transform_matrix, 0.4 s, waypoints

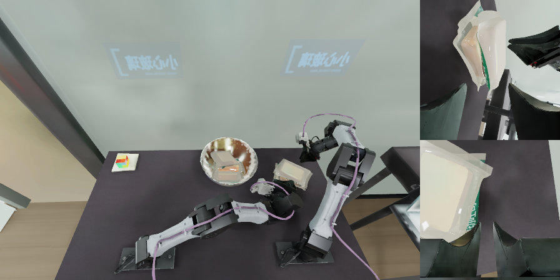R 405 -426 83, 14 61 -78, 96 -26 -3, 18. L 261 -309 73, 88 -36 -30, 22 -25 94, 61. Camera -127 66 863, 66 -2 -75, -3 -100 0
right matrix: 0.224 0.965 0.137 0.405 0.752 -0.261 0.606 -0.426 0.620 -0.033 -0.784 0.083; gripper: 0.018
left matrix: 0.414 0.219 0.884 0.261 0.900 -0.245 -0.361 -0.309 0.138 0.944 -0.298 0.073; gripper: 0.061

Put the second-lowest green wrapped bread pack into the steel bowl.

right matrix: 0.193 0.968 0.163 0.415 0.741 -0.253 0.622 -0.422 0.643 0.000 -0.766 0.088; gripper: 0.007
left matrix: 0.396 0.230 0.889 0.266 0.916 -0.169 -0.364 -0.313 0.067 0.958 -0.277 0.076; gripper: 0.063
